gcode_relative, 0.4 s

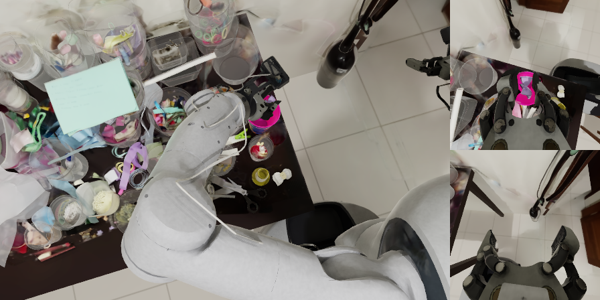R 460 -246 202, 80 11 -59, 15 -99 2, 121. L 427 202 212, 27 -72 -64, -94 -35 0, 23. Camera 149 398 1029, 21 -5 -98, -24 -97 0

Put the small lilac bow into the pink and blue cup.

T2 G91 G1 X-1.7 Y3.7 Z-45.5 A-0.1 B-0.2 C0.0 S0.0
